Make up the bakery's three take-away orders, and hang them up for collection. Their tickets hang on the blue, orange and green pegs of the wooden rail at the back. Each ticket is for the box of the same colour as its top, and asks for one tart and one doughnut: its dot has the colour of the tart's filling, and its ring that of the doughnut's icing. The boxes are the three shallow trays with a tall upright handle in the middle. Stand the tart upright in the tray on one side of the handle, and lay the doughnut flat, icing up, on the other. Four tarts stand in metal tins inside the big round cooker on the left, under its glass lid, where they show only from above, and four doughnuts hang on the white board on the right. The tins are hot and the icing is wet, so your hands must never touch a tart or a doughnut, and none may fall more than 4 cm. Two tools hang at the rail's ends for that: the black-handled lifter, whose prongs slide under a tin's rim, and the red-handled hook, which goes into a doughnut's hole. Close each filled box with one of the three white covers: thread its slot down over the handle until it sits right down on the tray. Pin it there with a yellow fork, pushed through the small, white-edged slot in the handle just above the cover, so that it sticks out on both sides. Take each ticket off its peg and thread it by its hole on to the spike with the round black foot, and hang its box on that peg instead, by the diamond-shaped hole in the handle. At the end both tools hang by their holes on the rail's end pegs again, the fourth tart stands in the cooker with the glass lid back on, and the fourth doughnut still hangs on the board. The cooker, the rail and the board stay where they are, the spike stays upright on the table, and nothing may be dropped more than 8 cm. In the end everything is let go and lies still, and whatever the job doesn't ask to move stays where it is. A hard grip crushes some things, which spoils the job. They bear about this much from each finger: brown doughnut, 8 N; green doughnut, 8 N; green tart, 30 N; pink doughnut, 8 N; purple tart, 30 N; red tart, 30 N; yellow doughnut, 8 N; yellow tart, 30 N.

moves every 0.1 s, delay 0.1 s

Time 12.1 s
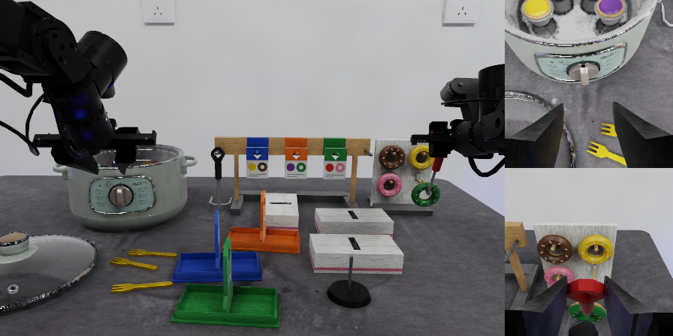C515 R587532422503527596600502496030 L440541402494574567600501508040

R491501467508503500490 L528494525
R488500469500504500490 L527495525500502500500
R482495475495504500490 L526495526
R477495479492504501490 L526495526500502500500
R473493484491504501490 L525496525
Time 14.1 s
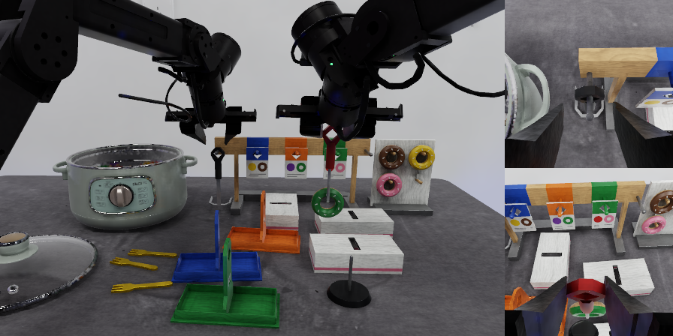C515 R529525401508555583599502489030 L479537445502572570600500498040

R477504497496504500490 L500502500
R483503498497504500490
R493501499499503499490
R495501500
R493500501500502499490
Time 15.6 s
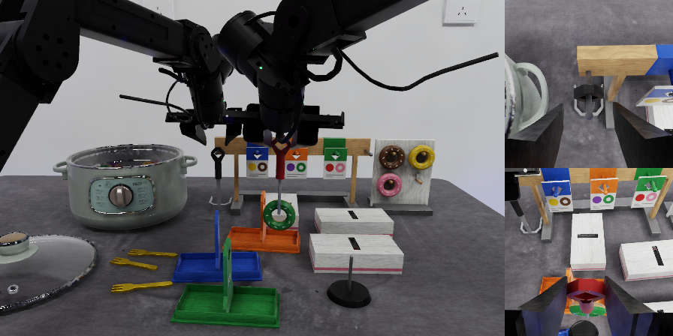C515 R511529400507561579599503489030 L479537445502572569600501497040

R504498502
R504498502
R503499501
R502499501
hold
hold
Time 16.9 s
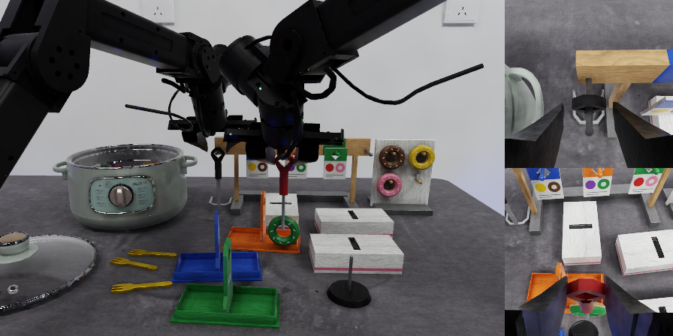C515 R512538401511564576599501485030 L479542450502572569600500497040

R498502500518499498490 L501508510
R497500506517499499490 L501501505502501499460
R494503509515498500490 L501499503501501499460
R494510517505497501490 L500499501501500500471
R495515523495496501490 L500499500500500500471
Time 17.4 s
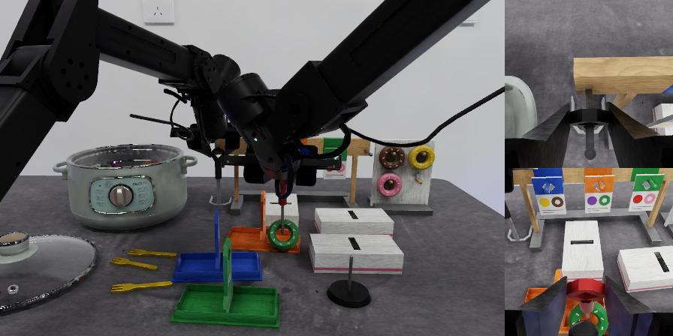C515 R512541403511545588599501487030 L479545453503572570600499496030

R498512528488497503490 L500499500500500500470
R499510528485498503490
R499506521483499503490
R500505514482499502490
R499505502482498502490
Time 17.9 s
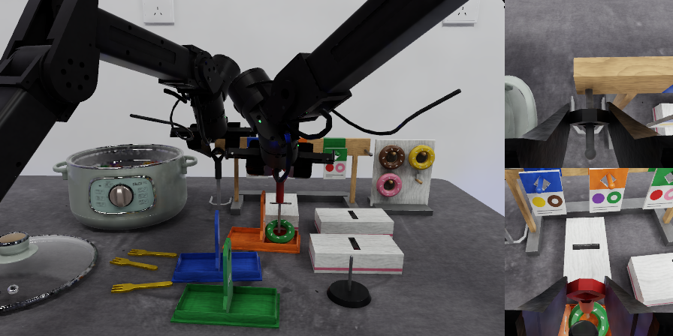C515 R512544416509560579599503487030 L479545453503572570600499496030

R499508493482498502490
R498510491482498502490
R499510494482499501490
R501507498483499501490 L499496500501500500490
R503503499484500501490 L499491499502499501490
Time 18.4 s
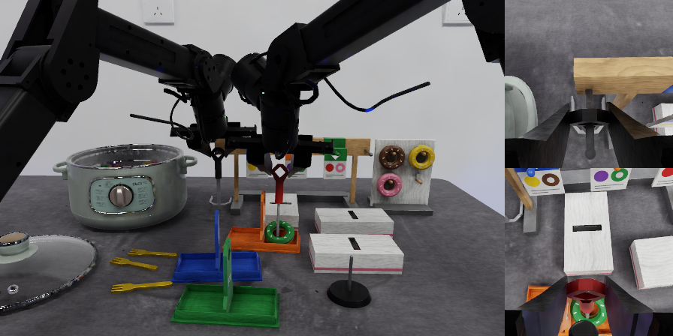C515 R512546417506578562599503486030 L479545453503572570600500496030

R502498491490500500490 L499490495505499501490
R501495483496500499490 L499491490508499501490
R498490480500499499490 L501493482513499500490
R500485483503500499490 L501494475517499500490
R501482487505500499490 L502492475513499499490
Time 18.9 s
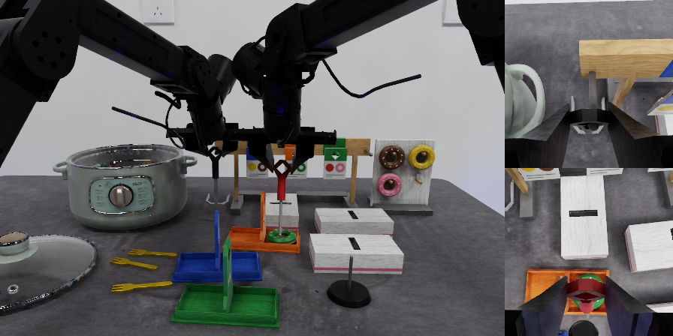C515 R513542413507583555599502486030 L478544447502565576600501497030

R501480488507499500490 L501492477507499498490
R508477492508498500490 L499491474502499498490
R514473496508497499490 L498491469500499500490
R524477503509496499490 L498487470
R531482508509496499490 L497484473
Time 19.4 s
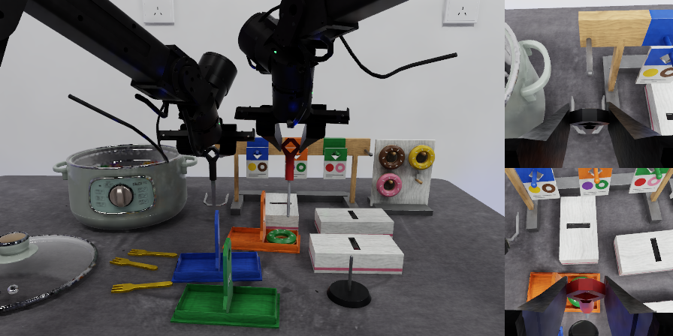C515 R517531409506576564599503487030 L478540434502559581600501496030

R529487510508497499490 L496485478
R526490512508496499490 L494480480499499500490
R526493513508495500490 L493474480
R527493514508495500490 L491469480500500499490
R526492516509495500490 L489467485500502499490
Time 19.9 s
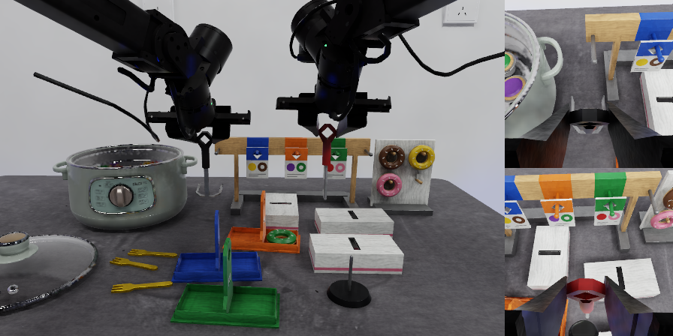C515 R533526413507567574599502490030 L476530424502560580600501496030

R527492517509495500490 L486467489499503500490
R526493517508495500490 L485470491498504500490
R526492517508495501490 L482473495498509501490
R527493517509495501490 L479475500498513501490
R526493517509495500490 L480477502498514501490
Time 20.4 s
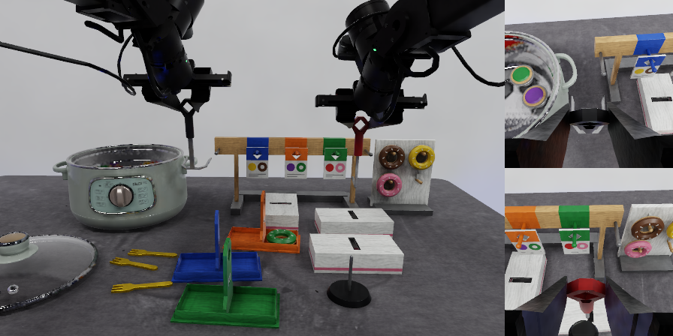C515 R549523420505558581600502492030 L468516421509561579599500489030

R526493517508495500490 L482481503498516500490
R527493518507495500490 L483486503497517500490
R526494517506495500490 L483489504497516501490
R526496516505496500490 L485492504497516501490
R527497515504497500490 L485496504497517501490
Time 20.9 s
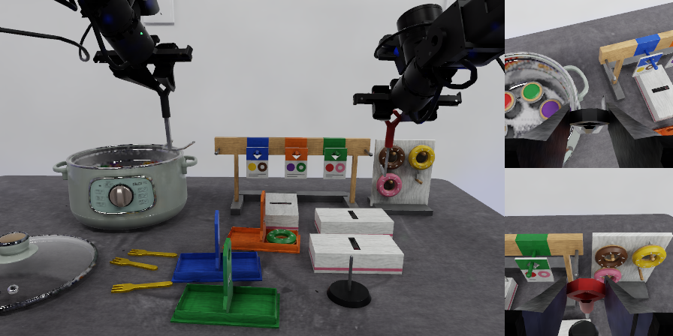C515 R565521428505549587600502494030 L458508424525564573595500468030

R529496516504499500490 L484497504498517501490
R517495511504498500490 L491498502499512501490
R503495505503497500490 L488499504499514501490
R494496502502496500490 L481500508498519501490
R494497501502497501490 L473506511497522501490
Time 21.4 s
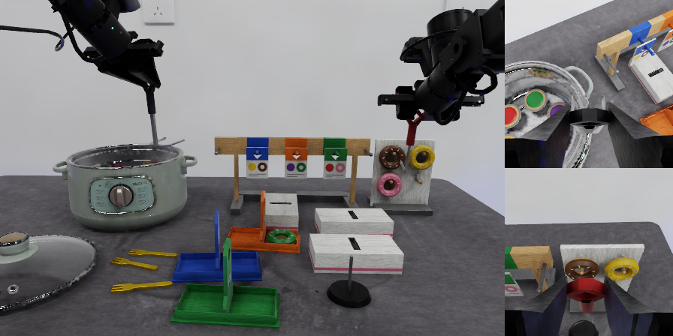C515 R576521432506547588600501492030 L451507428539566564585500448030

R494497501502497501490 L473513509497524501490
R494497501501497501490 L479520507497523501490
R496499500 L481523506498520502490
R497500500 L487520504499517502490
L491518502499512501490
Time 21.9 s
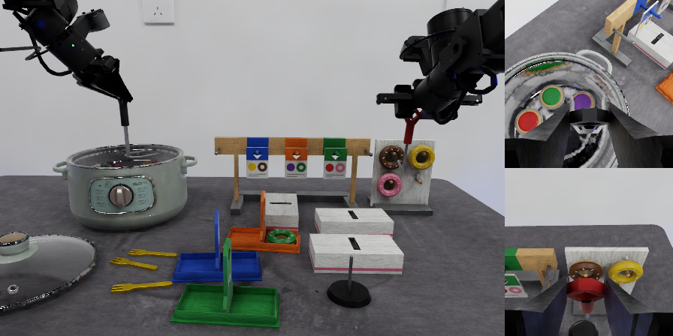C515 R575520432504546589600502494030 L437515435553570547567500425030

L495516500499509500490
L498514500500506499490
L499511500500505499490
L499509501500504499490
L500507501499503498490
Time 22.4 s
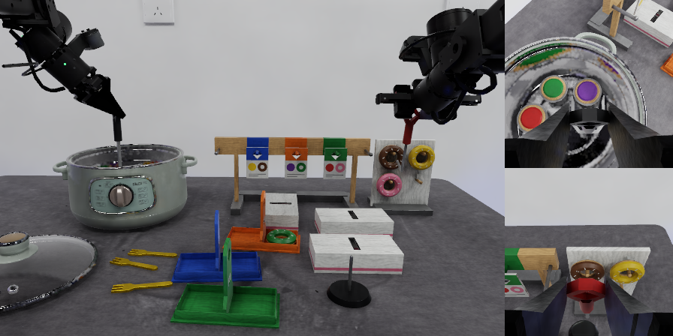C515 R575520432504546589600502495030 L434522437555572541559502419030

L500506500499503498490
L501505499500503498490
L500506499500503498490
L500506500499502498490
L502504499
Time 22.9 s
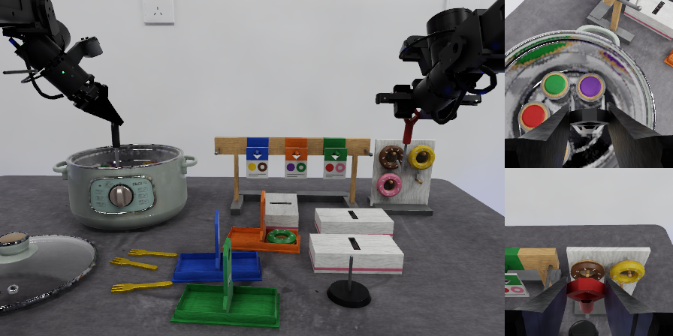C515 R575520432504546589600502495030 L432525438556573540556502417030

L503501498
L503499498
L503499498
L503499498
L503499498
L503499498
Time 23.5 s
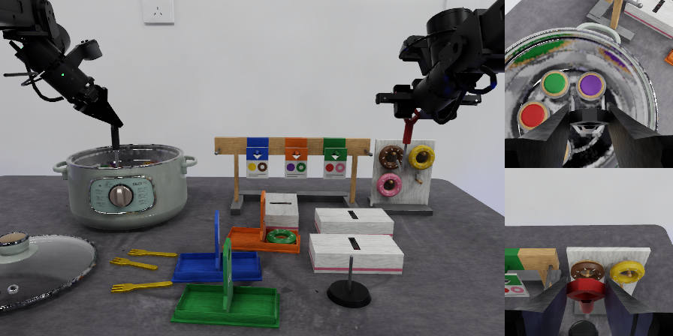C515 R575520432504546589600502495030 L432526438557573539556501417030

L502500499
hold
hold
hold
R499500508 L500506501501501500490
R498501516 L500512502502501499490
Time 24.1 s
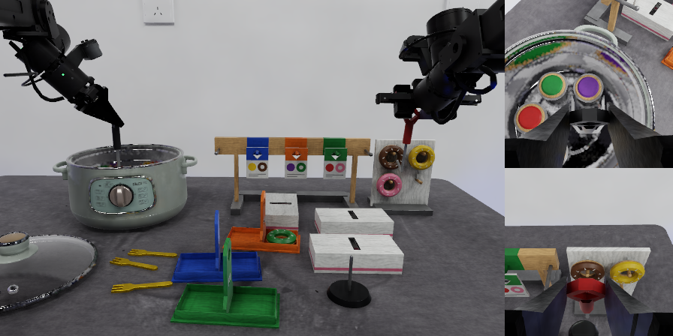C515 R575520433504546589600502495030 L433526438558572538555500417030

R498502520 L499515502
R498502521499499499490 L498515502
R499500517 L500511503502499501490
R499499513 L503507503501499501490
R498497507500501500490 L507502507
